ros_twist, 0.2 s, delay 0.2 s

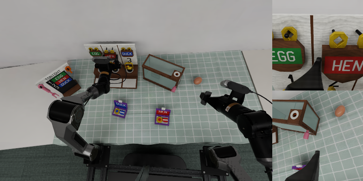R 217 -261 248, 60 11 -79, -23 -92 -30, 88. L 503 223 180, 98 -5 -20, -5 -100 0, 69. Camera 0 0 850, 39 10 -91, 2 -100 -9

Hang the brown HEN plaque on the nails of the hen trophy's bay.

right_twist: {linear: {x: 0.000, y: 0.000, z: 0.000}, angular: {x: 0.00, y: 0.00, z: 0.00}}
right_gripper: {position: 0.088}
left_twist: {linear: {x: 0.005, y: -0.001, z: 0.000}, angular: {x: 0.00, y: 0.00, z: 0.00}}
left_gripper: {position: 0.028}
